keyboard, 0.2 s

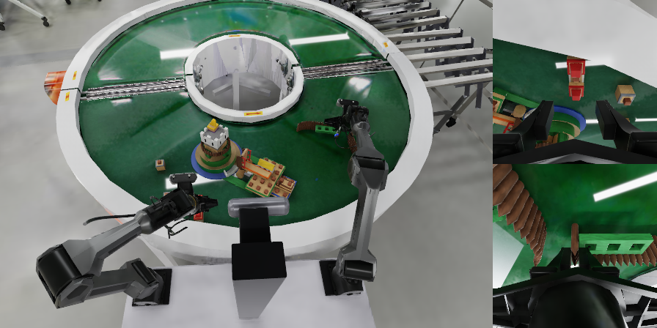R 416 868 789, 9 87 48, -98 1 18, 10. L -156 797 385, -1 91 41, -100 3 -9, 51. Camera 920, 1 82 57, 100 -1 0

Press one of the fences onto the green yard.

R> r4 x10
